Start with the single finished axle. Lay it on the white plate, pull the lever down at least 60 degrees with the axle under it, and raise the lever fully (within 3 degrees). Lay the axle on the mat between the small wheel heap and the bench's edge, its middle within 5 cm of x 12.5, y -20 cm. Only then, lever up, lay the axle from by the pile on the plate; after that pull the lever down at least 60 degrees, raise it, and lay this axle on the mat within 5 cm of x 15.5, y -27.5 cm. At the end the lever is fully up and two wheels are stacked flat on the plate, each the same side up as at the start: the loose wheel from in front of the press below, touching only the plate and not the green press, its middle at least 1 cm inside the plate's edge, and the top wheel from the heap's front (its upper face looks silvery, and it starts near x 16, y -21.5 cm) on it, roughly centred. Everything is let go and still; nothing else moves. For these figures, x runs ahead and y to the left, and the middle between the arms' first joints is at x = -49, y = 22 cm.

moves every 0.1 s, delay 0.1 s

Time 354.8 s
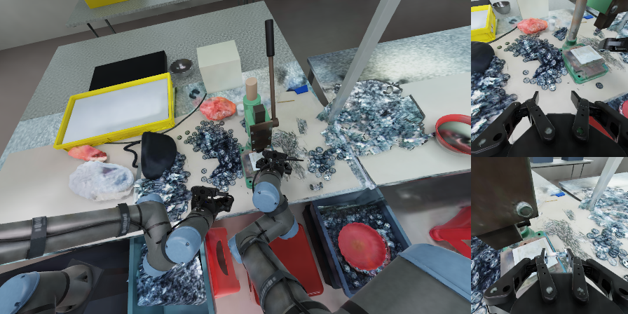C561 R524680349520565573597499474049 L462674311510574566599500484072

R579522497494488503490
R581519492496486504490
R580513487500485503490
R579508481503485503490
R574502476505485501490
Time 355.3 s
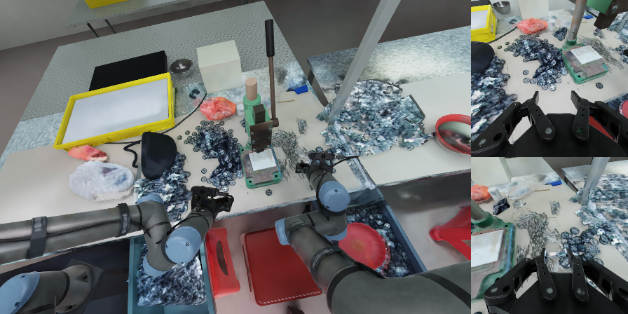C561 R560688347502570572600504494049 L462674311510574566599500484072

R568498472506486500490
R560495470508488499490
R551493471509489499490
R541493473508491498490
R530494479506493498490
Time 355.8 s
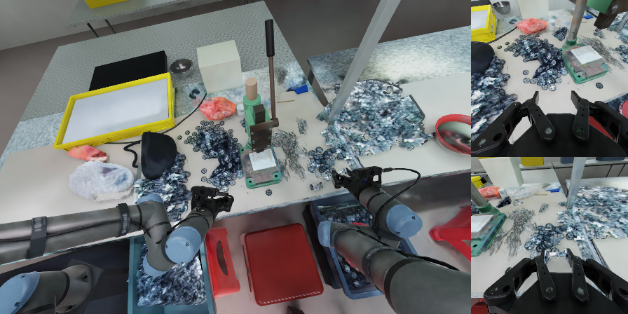C561 R588687334487561578599503515049 L462674311510574566599500484072

R518496486504496498490
R508498494
R502500498
hold
hold
